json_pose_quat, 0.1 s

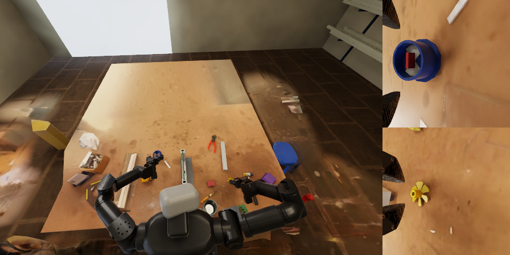R 362 -418 70, 47 9 -88, -21 98 -1, 32. L 629 243 76, 74 4 -68, -6 100 -1, 91. Camera -49 -51 1307, 63 -3 -78, -6 -100 -1
{"right": {"position": [0.362, -0.418, 0.070], "rotation": [0.244, -0.105, 0.964, 0.020], "gripper": 0.032}, "left": {"position": [0.629, 0.243, 0.076], "rotation": [0.402, -0.031, 0.915, 0.007], "gripper": 0.091}}

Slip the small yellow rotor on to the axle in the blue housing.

{"right": {"position": [0.367, -0.416, 0.054], "gripper": 0.033}, "left": {"rotation": [0.403, -0.031, 0.915, 0.006], "gripper": 0.090}}
